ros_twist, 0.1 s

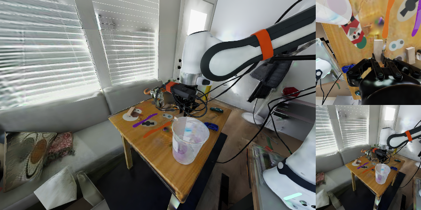R 511 84 55, 0 2 -100, 95 -30 -1, 25. Camera 392 505 371, 47 -70 -54, -83 -56 1

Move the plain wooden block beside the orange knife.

twist: {linear: {x: 0.020, y: 0.001, z: -0.004}, angular: {x: 0.01, y: 0.01, z: -0.09}}
gripper: {position: 0.000}
